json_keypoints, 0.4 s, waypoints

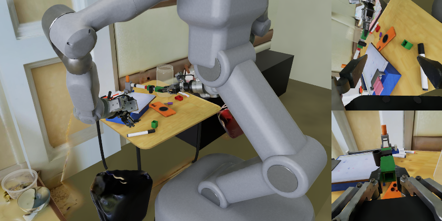R 393 -81 120, 89 39 -25, 40 -92 0, 24. L 268 175 140, 21 -88 -43, -57 24 -78, 88. Camera -568 827 713, 62 -62 -48, -70 -71 0
{"right": {"points": [286.7, -127.4, 150.6, 384.3, -60.8, 120.3, 401.9, -100.9, 120.5]}, "left": {"points": [243.0, 280.7, 191.5, 237.1, 188.2, 98.0, 299.0, 161.9, 182.7]}}

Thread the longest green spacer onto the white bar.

{"right": {"points": [293.0, -124.5, 151.0, 395.6, -68.9, 121.2, 403.6, -87.2, 121.2]}, "left": {"points": [243.1, 280.8, 191.5, 237.1, 188.3, 98.0, 299.1, 162.0, 182.6]}}
